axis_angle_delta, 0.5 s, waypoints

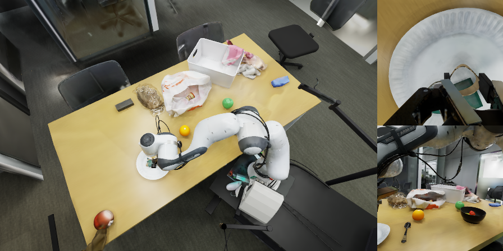R 540 398 53, 3 1 -100, -59 81 -1, 42. Camera 175 538 1194, 28 -35 -89, -78 -63 0

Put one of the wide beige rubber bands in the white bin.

position: 1.2 -18.5 4.7; rotation: -0.25 0.03 0.97 12.7; gripper: 0.2
